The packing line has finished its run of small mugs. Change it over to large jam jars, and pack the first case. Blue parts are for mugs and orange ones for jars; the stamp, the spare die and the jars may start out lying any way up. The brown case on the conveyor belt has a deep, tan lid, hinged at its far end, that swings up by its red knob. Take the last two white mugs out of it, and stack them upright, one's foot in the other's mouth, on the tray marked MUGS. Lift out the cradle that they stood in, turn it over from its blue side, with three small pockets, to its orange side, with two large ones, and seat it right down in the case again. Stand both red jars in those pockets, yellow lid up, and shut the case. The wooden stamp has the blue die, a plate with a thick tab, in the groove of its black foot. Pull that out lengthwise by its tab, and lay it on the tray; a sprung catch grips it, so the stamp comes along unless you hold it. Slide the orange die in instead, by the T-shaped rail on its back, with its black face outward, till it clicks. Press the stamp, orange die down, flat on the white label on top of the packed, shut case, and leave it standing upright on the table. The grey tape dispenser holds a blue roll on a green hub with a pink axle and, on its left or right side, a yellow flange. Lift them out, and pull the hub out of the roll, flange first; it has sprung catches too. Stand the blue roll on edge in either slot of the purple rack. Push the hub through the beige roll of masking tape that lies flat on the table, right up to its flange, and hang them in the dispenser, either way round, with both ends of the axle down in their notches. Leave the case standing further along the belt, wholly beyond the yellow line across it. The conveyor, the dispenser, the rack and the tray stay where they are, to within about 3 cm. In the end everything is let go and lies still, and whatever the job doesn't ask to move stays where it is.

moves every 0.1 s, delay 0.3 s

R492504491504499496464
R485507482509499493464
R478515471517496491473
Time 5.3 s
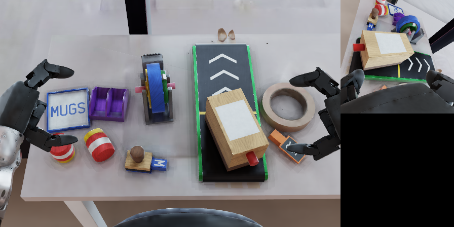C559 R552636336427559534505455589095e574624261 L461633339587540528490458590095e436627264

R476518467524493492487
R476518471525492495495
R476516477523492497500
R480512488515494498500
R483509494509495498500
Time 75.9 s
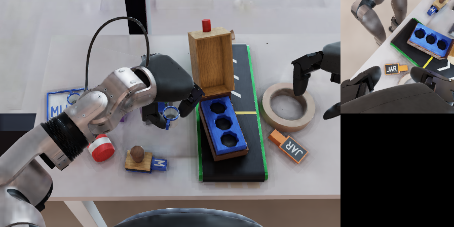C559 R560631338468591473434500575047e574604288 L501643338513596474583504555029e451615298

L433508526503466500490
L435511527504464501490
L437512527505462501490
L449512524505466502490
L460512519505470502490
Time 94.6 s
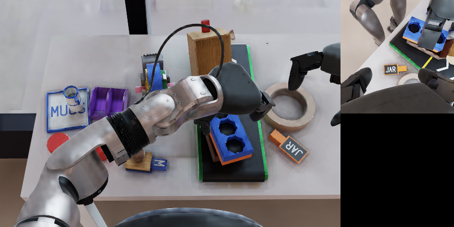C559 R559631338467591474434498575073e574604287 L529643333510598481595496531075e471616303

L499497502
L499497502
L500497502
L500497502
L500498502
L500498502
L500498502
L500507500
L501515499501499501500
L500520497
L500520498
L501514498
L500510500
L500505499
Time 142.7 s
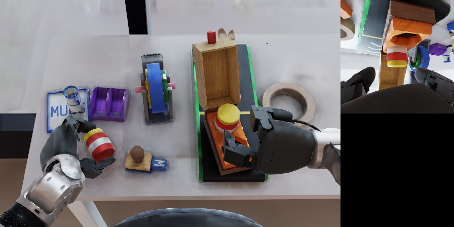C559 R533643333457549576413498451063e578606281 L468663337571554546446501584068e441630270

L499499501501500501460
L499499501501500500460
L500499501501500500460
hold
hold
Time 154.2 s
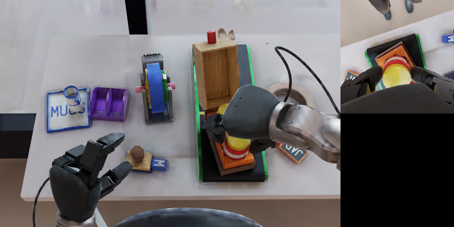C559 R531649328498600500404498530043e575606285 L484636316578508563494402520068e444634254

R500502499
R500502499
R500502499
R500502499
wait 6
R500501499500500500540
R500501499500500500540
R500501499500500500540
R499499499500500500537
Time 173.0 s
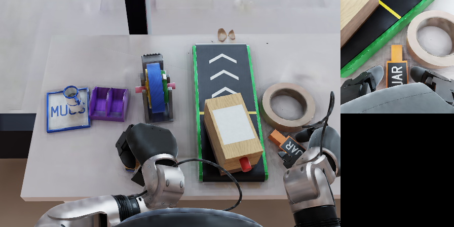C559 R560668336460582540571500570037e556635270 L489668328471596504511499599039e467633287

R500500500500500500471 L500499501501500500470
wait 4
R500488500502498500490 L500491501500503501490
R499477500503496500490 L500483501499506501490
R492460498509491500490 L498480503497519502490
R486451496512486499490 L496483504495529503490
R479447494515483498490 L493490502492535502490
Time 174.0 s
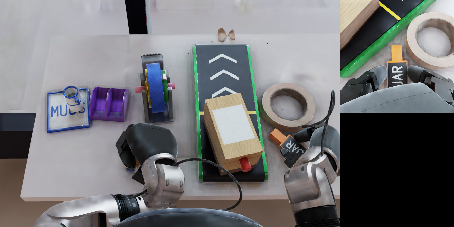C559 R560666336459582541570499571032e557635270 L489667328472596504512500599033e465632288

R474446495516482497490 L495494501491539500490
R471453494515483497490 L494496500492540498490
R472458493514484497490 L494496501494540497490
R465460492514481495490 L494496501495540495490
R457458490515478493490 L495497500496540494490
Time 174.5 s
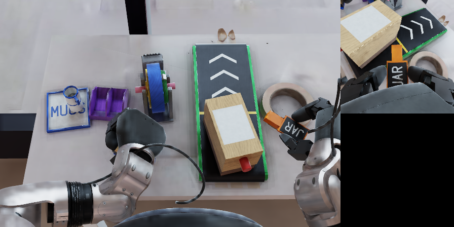C559 R553645335451574546553483583032e563632267 L483661330469594511553507585033e449623290

R447461489515475491490 L492498499497540494490
R441467488513473490490 L490499499497539494490
R438485488508473488490 L489500499498538494490
R436500488503473486490 L486504496498538495490
R439522489496475485490 L484505496499537495490
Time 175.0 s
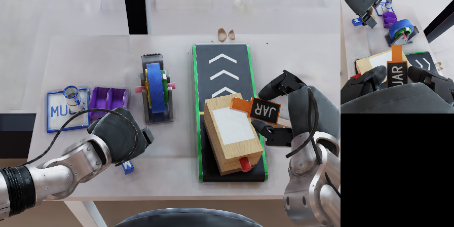C559 R534627332442568545522460589032e566629272 L478660330484596522592507539033e435610286

R443537491490476485490 L482506497501537496490
R453552493485480487490 L484506498501533497490
R460558495482482489490e476510505 L485508499502529498490
R470562497481485492490 L487508500502522499490
R477561500481486494490 L489508501502517499490
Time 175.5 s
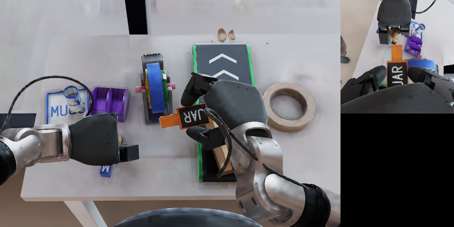C559 R507630329442579520478461589032e560625286 L473662329508596525598497480033e436606289

R485557500482489495490 L491505503502510499490
R489550500484491497490 L493502504502506499490
R493537501489494499490 L494499505
R496528501491496500490 L495498504
R498517501495497500490 L496497504
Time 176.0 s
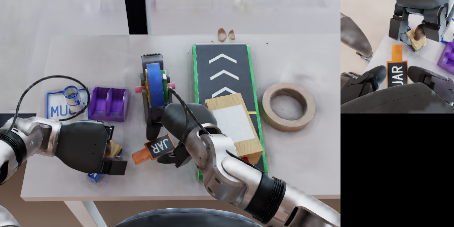C559 R495656327449585484456490589032e551629287 L470666328519596522587494451033e441609294

R498509501497498500490 L496497504
R498503501 L496497504
R498500501 L497497504
R498498501 L497497504
R498498501 L497497504
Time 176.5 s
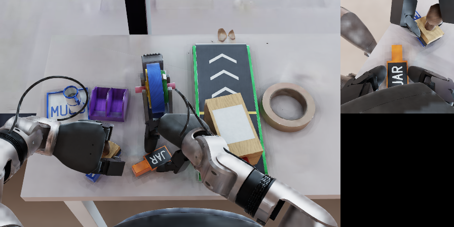C559 R494666327451583473452500587032e548629288 L469666328520596522586494449033e442610294

R498498501 L497497504
R498498501 L497497504
R498498501 L497497504
R498498501 L497497504
R498498501 L497497504
R498498501 L497497504
L497497504
L497497504
L497497504
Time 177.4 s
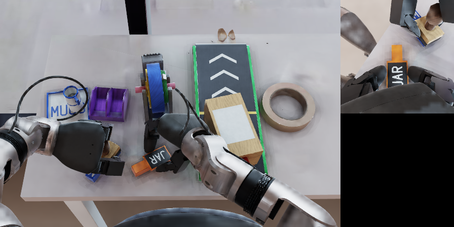C559 R494666328451583473451500587032e548629288 L469666328520596522586494449033e442610294

L497498503
L497498503
R501502499 L494499503502497501490
R501505499499500501490 L491501503501495502490
R501507499 L491504503501496502490
R502509499 L494506502
R501506499 L495504502
R501504498 L496502501
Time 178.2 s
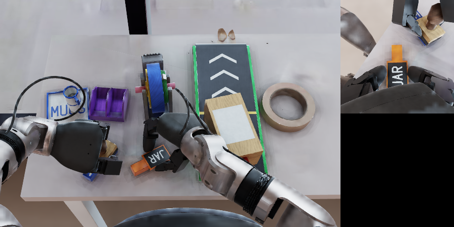C559 R494666328451583473451500587032e548629288 L468667328517596523587496450033e441609294

R501502498 L497500501
R501502498 L497500501
R500502498 L497500501
R500502498 L497500501
R501502498 L497500501
R501502498 L497500501
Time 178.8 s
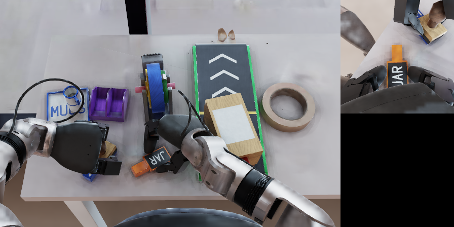C559 R494668328451582472451500587032e547629288 L467668329517596524587496451033e442611294

R501502498
R501502498
R501502498
R501502499
hold
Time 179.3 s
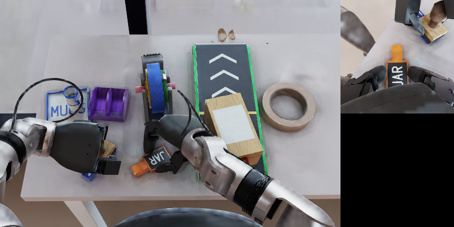C559 R494668328451582472451500587032e547629288 L467668329517596524588497452033e442611294

hold
R501501499500501500525 L500500500500500500526
R501501499500501500525 L500500500500500500526
R501501499500500500522 L500500500500500500523
R500500500500500500514 L500500500500500500515
R500500500500500500510 L500500500500500500511
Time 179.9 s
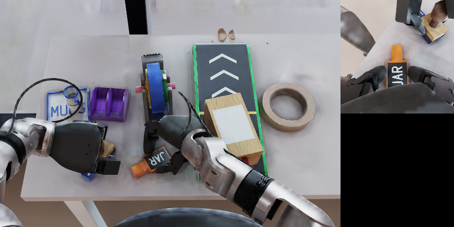C559 R494668327450582472451500587035e547629287 L467668329517596524588497452036e442611294

R500500500500500500508 L500500500500500500508
R501500500500500500507 L500500500500500500507
R500500500500500500506 L500500500500500500506
R500500500500500500505 L500500500500500500506
R500500500500500499505 L500500500500500500505
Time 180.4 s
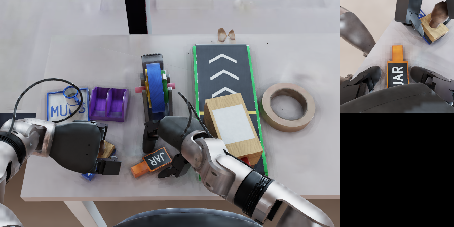C559 R494668327450582472451500587047e547630287 L467668329517596524588497452049e442611294

R501500500500500499505 L500500500500500500505
R501500500500500499505 L500500500500500500505
L500500500500500500505
L500500500500500500505
R499493501 L500497499500495498505
R498485501 L500495498500491496505
R499474503503502500500 L504490498500486492505
R502468504505505499500 L506487499500484491505
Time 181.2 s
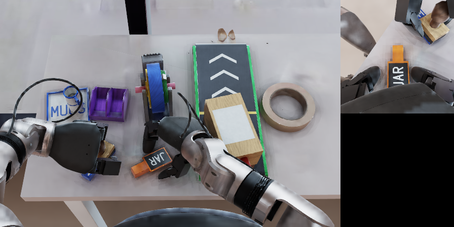C559 R494668327450582472451500587049e548629287 L466668329516596524588497452050e441610293

R509459506509508497500 L506485498500483490505
R514452508512509496500 L507485498501484490505
R521449509514510496500 L507486499501485490505
R525450508514510496500 L506486499501485490505
R534450509515511495500 L506485499501484489505
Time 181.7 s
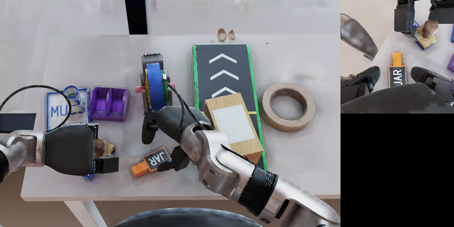C559 R495656327451585478455497589049e550627289 L466665327518595526595490472050e436608288

R540450510516511494500 L505485498500484489505
R543457510515509494500 L506483497500480486505
R544463510514508494500 L504481495499475483505
R540472510512506495500 L503479493499470480505
R535476510512505496500 L504478494499468478505
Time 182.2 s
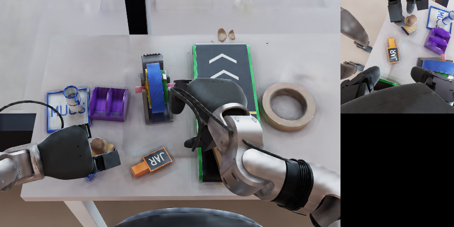C559 R508636330458591502466482592049e559619292 L467661324523593530597477496050e431607281

R525485508509503497500 L503480494498467476505
R520489507508503498500 L501481495498467476505
R512492506506502499500 L499485495497467476505
R507494504504502500500 L498487494496467477505
R504496504503501500500 L497490494495467477505
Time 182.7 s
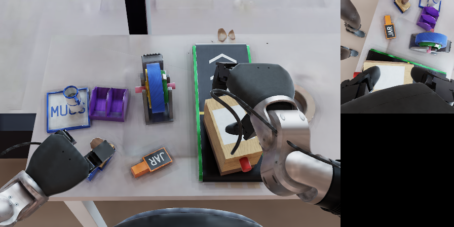C559 R523627333467593517470472591049e570613288 L468655320534586538579452539050e427606271

R504497504 L497492493494468476505
R504497504 L496495493493468476500
R505497504501503500500 L495497493493469477500
R505497504501503500500 L495499494493469477500
R505497504 L495501495492469477500
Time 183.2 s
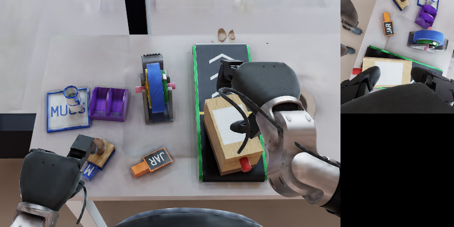C559 R524626333467592520469470590049e571612287 L466651317540578548530439573050e427610265

R504497504 L494503496491469477500
R504497504 L493504497491469478500
R503497503 L493507497490469479500
R503497503 L492508498490469480500
R503497503 L493511499489469480500
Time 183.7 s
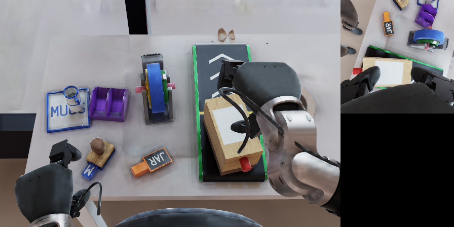C559 R525626333467592519470470591049e571612287 L464653316540572557472451582050e432621258

R503497503 L492513500488470481500
R503497503 L494515501488473484500
R503497503 L494514503489476487500
R503497503 L496513503492482490500
R503497503 L498511503493486492500
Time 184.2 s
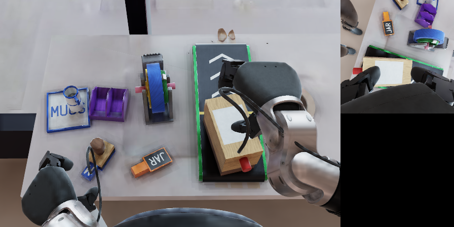C559 R525626333467592520470470591049e571612287 L462657317534570562425481563050e447636256

R502498502 L499507502496492496500
R501499502e498505499 L501504501498495497500
R501499501e498505499
R501499501
L502498500
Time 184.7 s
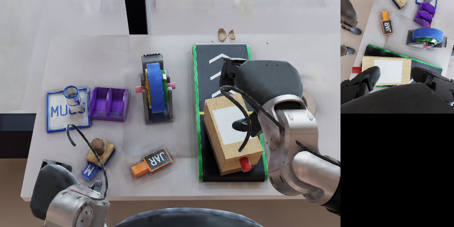C559 R525626334467592520471470591049e571612287 L460663319529573561410498544050e459641260

L502498500
L501498501
L501498500
L501498500
L501498500
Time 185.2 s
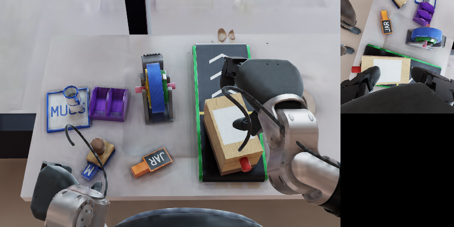C559 R525626334468592521471469591049e571613287 L460663319529574561410500543050e460641260

L501498500
L501498500
L501498500
L501498500
hold
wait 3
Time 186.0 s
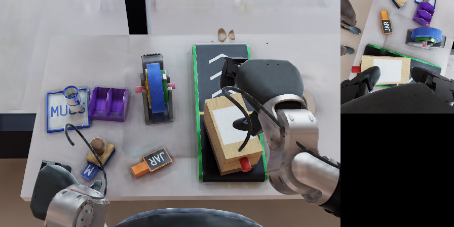C559 R525626334468592521471469591049e571613286 L460663319529573562410499543050e460641260

hold
L504508506500500500483
L507515511501500499483
L507516512501500500488
L505512511501500500494
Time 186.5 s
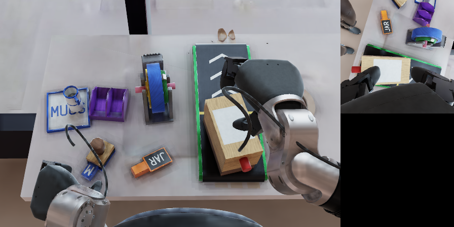C559 R525626334468592521471469591049e571613286 L460663319529573562410499543050e460641260

L503505507
L501502504
hold
hold
hold
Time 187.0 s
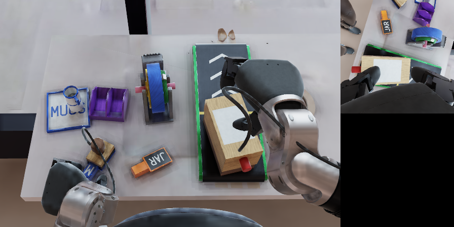C559 R525626334468592521471469591049e571613286 L463668323529573562410499543038e461641262

hold
L501500501500500500464
L500500501500500500464
L500499501500500500476
L499499501500500500486
L499499501500500500486
L500499501500500500486
